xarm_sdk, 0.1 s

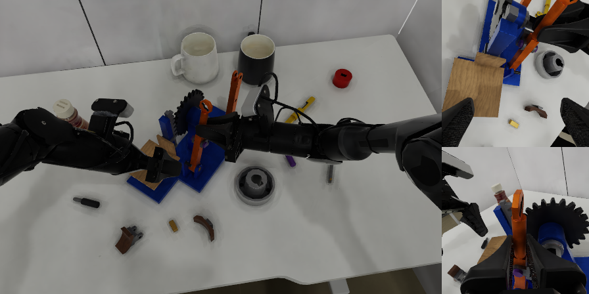R 391 15 135, 33 93 -15, 87 -37 -33, 14. L 323 110 135, 20 -58 -79, -47 -76 44, 100. Camera 24 15 687, 50 -4 -86, -8 -100 0
right.set_servo_cartesian([391.2, 15.2, 134.6, -115.3, -68.8, 4.0])
right.set_gripper_position(116)
left.set_servo_cartesian([322.6, 109.8, 135.4, 150.8, -25.1, -18.4])
left.set_gripper_position(850)

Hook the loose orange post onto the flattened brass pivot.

right.set_servo_cartesian([383.9, 20.3, 138.4, -125.7, -72.2, 13.3])
right.set_gripper_position(0)
left.set_servo_cartesian([322.5, 109.8, 135.4, 150.8, -25.2, -18.4])
